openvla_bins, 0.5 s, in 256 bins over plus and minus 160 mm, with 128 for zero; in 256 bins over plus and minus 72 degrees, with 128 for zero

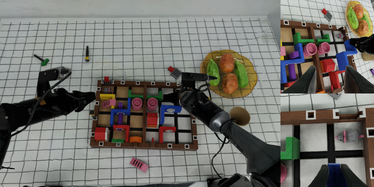R 149 10 814, 0 -7 100, 100 6 0, 11. L -148 9 610, 62 -20 76, 77 -4 -63, 27. Camera 866, 2 -42 -91

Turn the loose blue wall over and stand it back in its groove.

134 139 100 117 113 178 0 205 99 82 115 176 130 69
